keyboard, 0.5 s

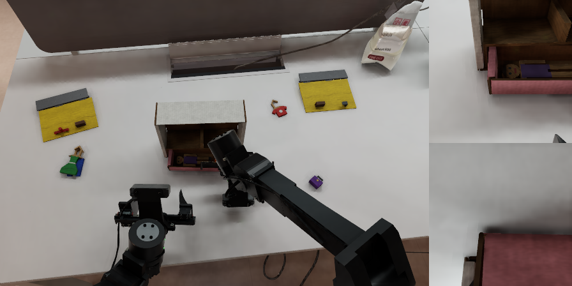R 52 723 365, 1 81 59, -100 -1 3, 9. L -127 685 257, 3 38 92, 100 1 -3, 87. Camera 756, 0 87 50, 100 0 0

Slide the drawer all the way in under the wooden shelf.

R> d3 r1 w13 q4 x9 L> x1
